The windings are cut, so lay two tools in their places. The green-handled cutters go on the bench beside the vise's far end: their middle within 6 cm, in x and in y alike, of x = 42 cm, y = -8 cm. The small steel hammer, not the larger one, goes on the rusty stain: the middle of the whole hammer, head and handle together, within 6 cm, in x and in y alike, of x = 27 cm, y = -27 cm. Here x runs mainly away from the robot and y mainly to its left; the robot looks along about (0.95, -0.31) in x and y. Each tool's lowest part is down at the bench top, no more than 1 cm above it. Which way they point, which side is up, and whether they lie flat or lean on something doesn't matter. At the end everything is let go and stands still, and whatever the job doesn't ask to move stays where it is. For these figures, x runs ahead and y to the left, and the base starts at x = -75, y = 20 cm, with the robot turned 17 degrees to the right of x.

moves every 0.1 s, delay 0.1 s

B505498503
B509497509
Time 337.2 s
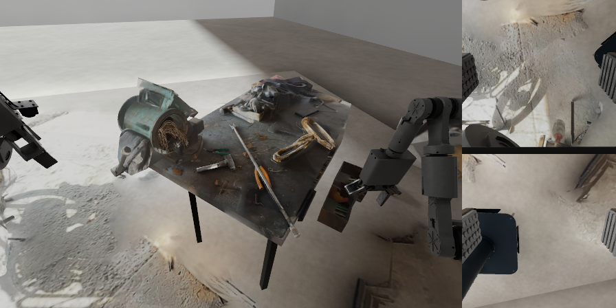C538 R603638360501600502600499502081e615608313 L398575344501596528573518434082e364559331 E500537

B514495514
B517494515
B518494517
B517494517
B517494517
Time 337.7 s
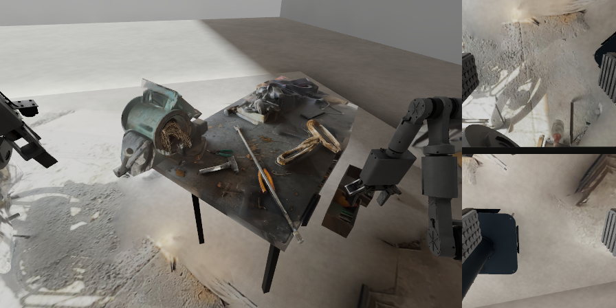C538 R603635370501600502600499503081e616606321 L398573352501596528574518435082e364556339 E500537

B517494517
B517494517
B517494517
B517494517
B517494517
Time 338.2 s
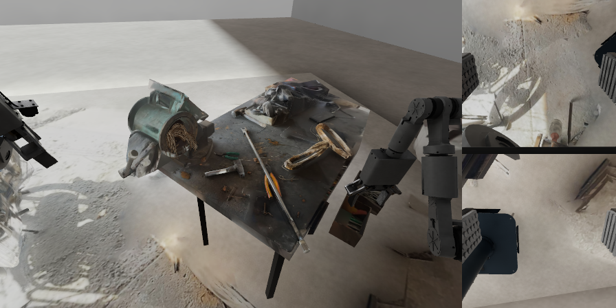C538 R602637366501600502600499504081e615608318 L397575347501596528574518435082e364558334 E500537

B517494517
B518494517
B517494517
B517494517
B517494517
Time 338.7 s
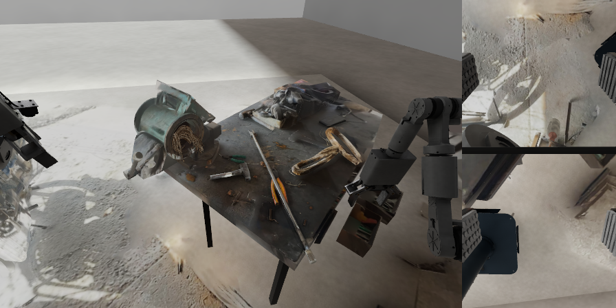C538 R604640364501600502600499505081e617610316 L398577343501596528575518436082e365561330 E500537

B517494517
B517494517
B517494517
B517494517
B517494517
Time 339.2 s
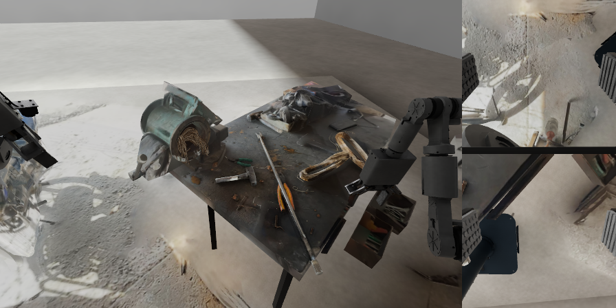C538 R598636362501600502600499503081e610607314 L392574346501596528573518435082e359557333 E500537

B517493517
B517493517
B517493517
B517494517
B517494517
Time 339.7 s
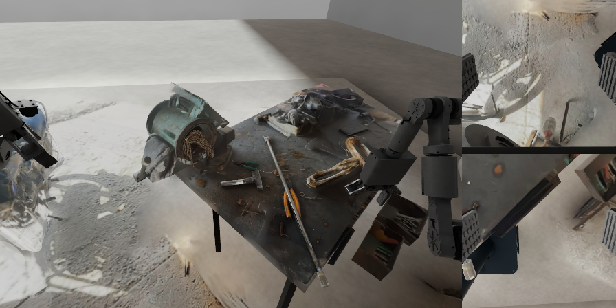C538 R603636363501600502600499503081e615607315 L397574346501596528574518435082e364557333 E500537

B517494517
B517494517
B517494517
B517494517
B517494517
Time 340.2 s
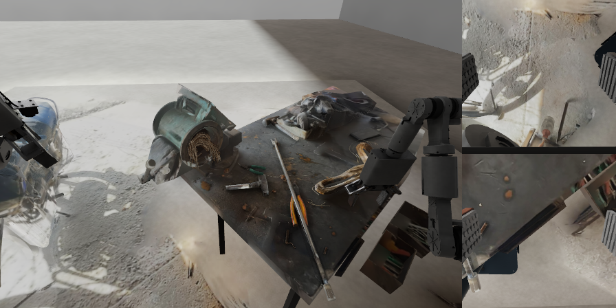C538 R603637363501600502600499504081e616608315 L398575345501596528574518435082e365558331 E500537

B517494517
B517494517
B517494517
B517494517
B517494517
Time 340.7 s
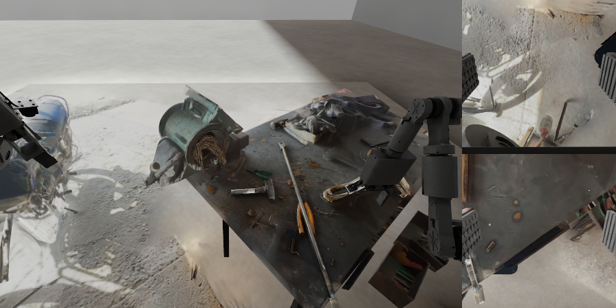C539 R606640361501600502600499502081e618611313 L400578345501596528573518434082e367561333 E500537

B517493517
B517493517
B517493517
B517494517
B517494517
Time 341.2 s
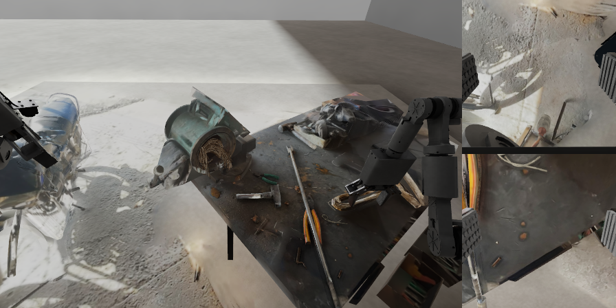C538 R601640361501600502600499502081e614611312 L396578344501596528573518434082e363561332 E500537

B517494517
B517494517
B517495517
B517495517
B517495517
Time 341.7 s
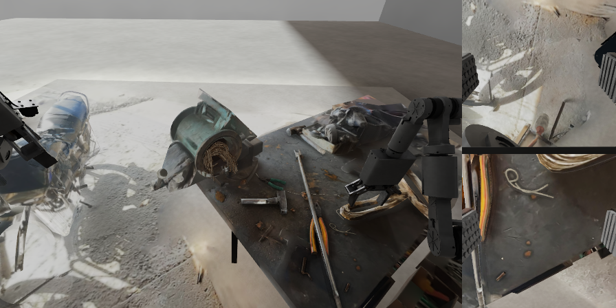C537 R603639363501600502600499503081e616610314 L398577346501596528573518434082e365560333 E500537

B518495517
B518495517
B518495517
B518496517
B518496517
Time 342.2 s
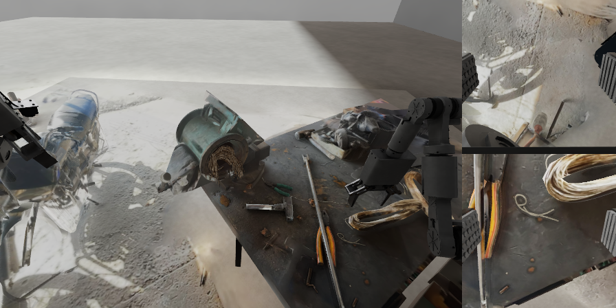C538 R607640362501600502600499503081e620610314 L402578344501596528574518435082e368561331 E500537

B517496517
B517495517
B517495517
B518495517
B518496517
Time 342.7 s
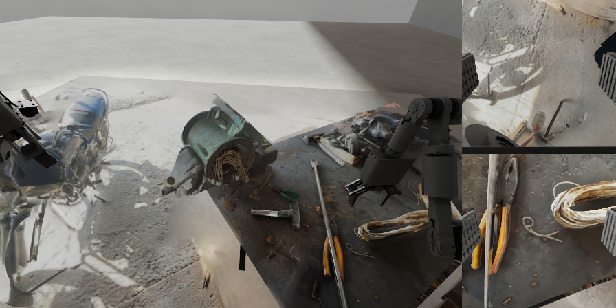C538 R603639362501600502600499503081e616610313 L398577343501596528574518435082e364560330 E500537

B518496517
B518496517
B518495517
B517495516
B517495517
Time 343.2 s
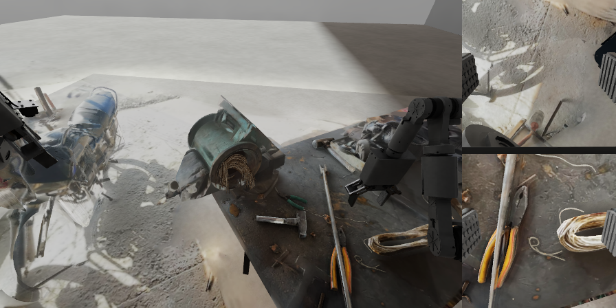C538 R602634365501600502600499503081e614605317 L397572349501596528573518434082e363555336 E500537

B517496517
B518496517
B518496517
B518495517
B518495517
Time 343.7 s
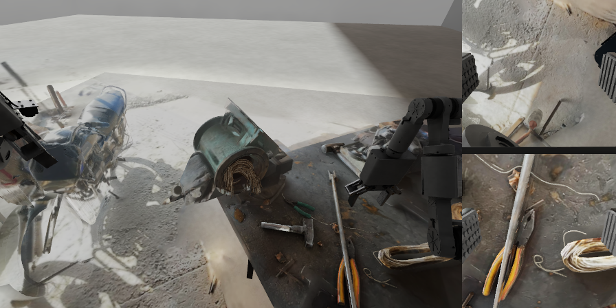C538 R606637367501600502600499504081e619608319 L401575348501596528574518435082e367558334 E500537

B518495517
B518495517
B518496517
B517496517
B517496517
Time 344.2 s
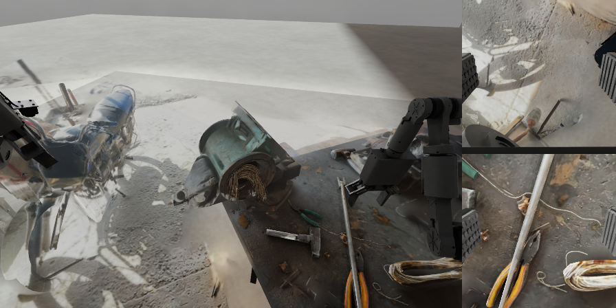C537 R602638366501600502600499504081e615609318 L397576348501596528574518435082e364559334 E500537

B517495517
B518495517
B518495517
B518495517
B513497512
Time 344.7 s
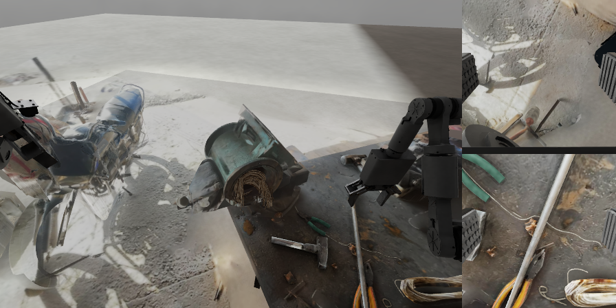C538 R602637367501600502600499504081e616607318 L397574347501596528574518436082e364558334 E500537

B508498507
hold
hold
hold
hold
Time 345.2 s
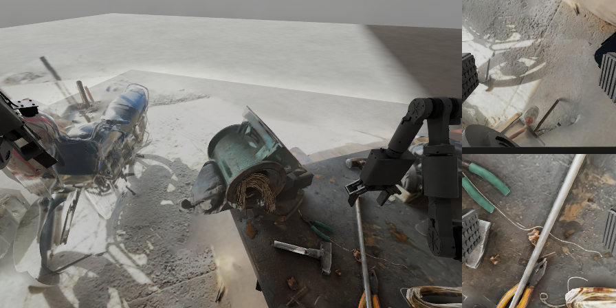C538 R605636361501600502600499502081e617607312 L399574346501596528573518434082e366557333 E500537

R497503500500496499500e500501499
R487511499500485498500e500504495
R475521497500472497500e499508491
R463531492500461496500e499511487
R453537483499454497500e500512484
R447541473498452499500e500512483
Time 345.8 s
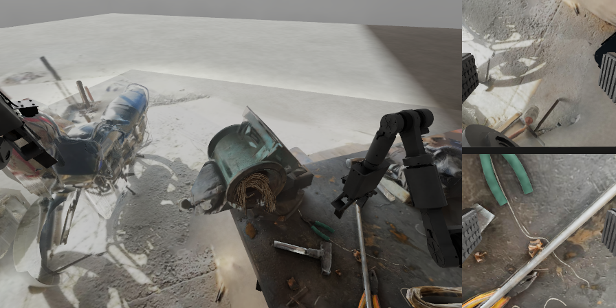C538 R586651357504600505576494564081e617611307 L399574346501596528573518434082e366557333 E500537

R448540466497454500500e500511484
R452535461496459501500e500509486
R463527464496468502500e500507489
R479516476497481502500e500504493
R493506490499494501500e500502497
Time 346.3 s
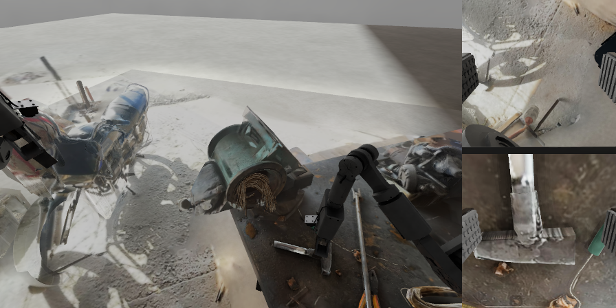C538 R567665341500600500528500596081e617615301 L399574346501596528573518434082e366557333 E500537

R499501498
hold
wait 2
R500501500500500500471
R500502500500500499471
R500502500500500499479
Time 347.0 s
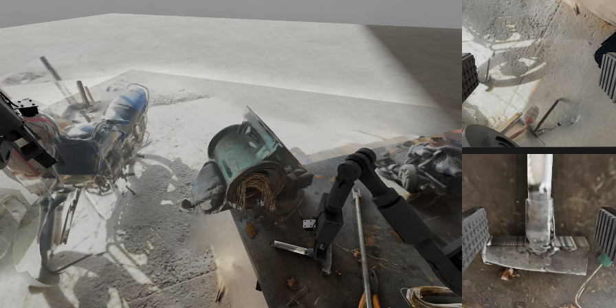C538 R566665341500600501528499596054e617615300 L399574346501596528573518434082e366557333 E500537

R500502499
R500504499500500500506
R500505500
R500505500e506497501
R500505500e506497502
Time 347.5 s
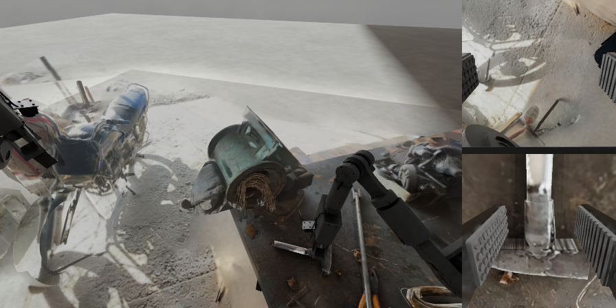C538 R566667340500600501528499596050e617616300 L399574346501596528573518434082e366557333 E500537

R501504500
R501503500
R500503500
R500503500
R500503500
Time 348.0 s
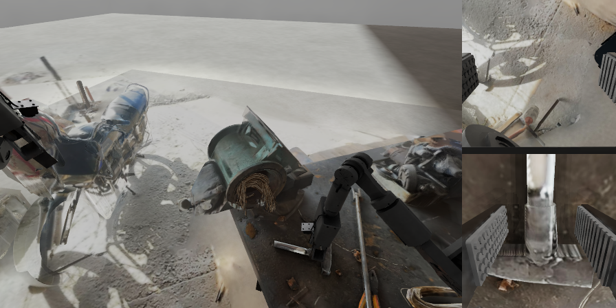C538 R566669341500600501528499596050e618615300 L399574346501596528573518434082e366557333 E500537

R500503500
R500503499
R500502500e505497503
R500502500e506496503
R501502500
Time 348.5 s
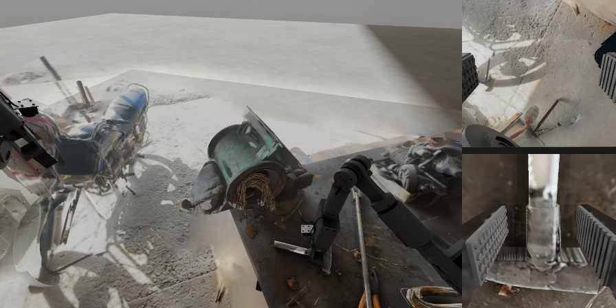C538 R566671340501600500528500596050e619615299 L399574346501596528573518434082e366557333 E500537

R500503500
R500503500
R500502500
R500502500
R500502500
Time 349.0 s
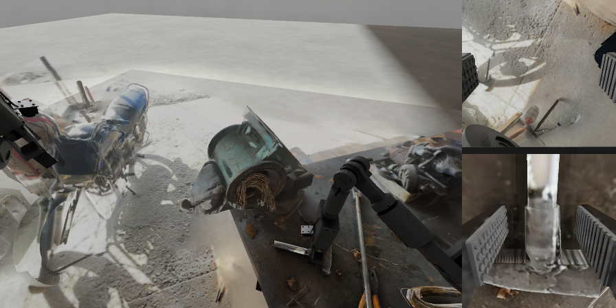C538 R566671340500600500528500596050e620615299 L399574346501596528573518434082e366557333 E500537

hold
hold
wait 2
R500500500500500500460
R500500500500500500460
R500500500500500500460
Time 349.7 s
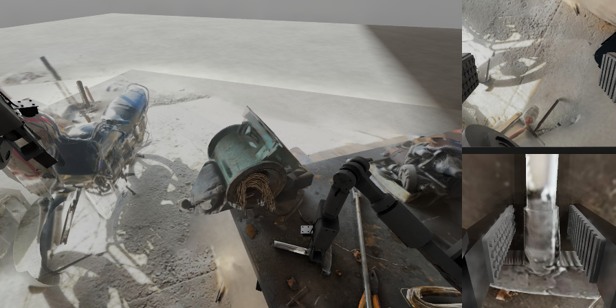C538 R566672341500600500528499596025e620615299 L399574346501596528573518434082e366557333 E500537

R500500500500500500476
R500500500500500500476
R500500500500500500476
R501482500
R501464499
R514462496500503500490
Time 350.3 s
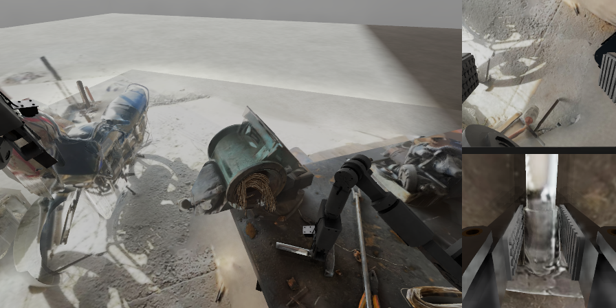C538 R567665339501600499528500596025e621614300 L399574346502596528573518434082e366557333 E500537

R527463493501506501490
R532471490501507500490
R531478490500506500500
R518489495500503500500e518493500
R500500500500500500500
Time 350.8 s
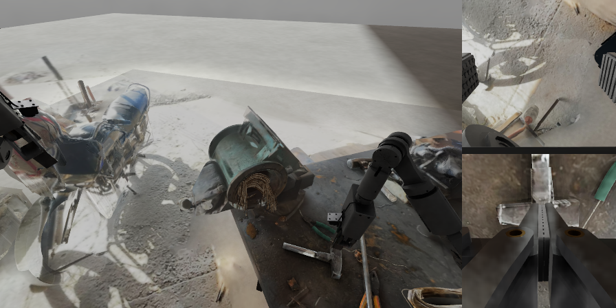C538 R581650335500600500537500593000e628610302 L399574346502596528573518434082e366557333 E500537

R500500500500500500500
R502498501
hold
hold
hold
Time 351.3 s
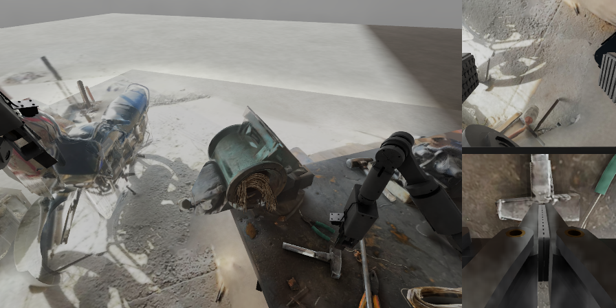C538 R580651335500600500537500593000e630609303 L399574346501596528573518434082e366557333 E500537

R500499500500500500540
R500497500500500500540
R500498500500500500540
R500499500500500500534
R500500500500500500520
R500500500500500500511
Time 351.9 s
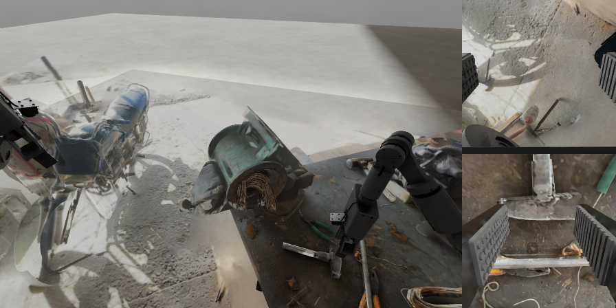C538 R580650335500600500537500593057e629609303 L399574346501596528573518434082e366557333 E500537

hold
hold
hold
R491515504500498501500e496504496
R476545509500494500500e489512489
R476552506500492499500e488513488
